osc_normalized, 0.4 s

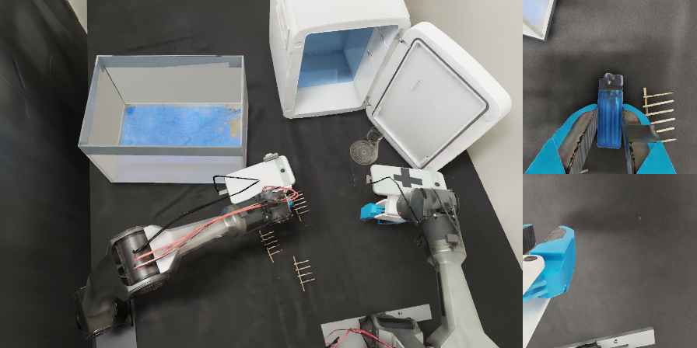R 265 -305 82, 23 -3 -97, -9 -100 1, 29. L 301 -62 19, 29 -2 -96, 31 -94 11, 24. Camera 20 -30 968, 36 1 -93, 7 -100 1

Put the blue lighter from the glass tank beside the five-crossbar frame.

[0.000, 0.000, 0.000, 0.000, 0.000, 0.000, 0.56, 0.001, -0.014, -0.001, 0.000, 0.000, 0.000, 0.86]
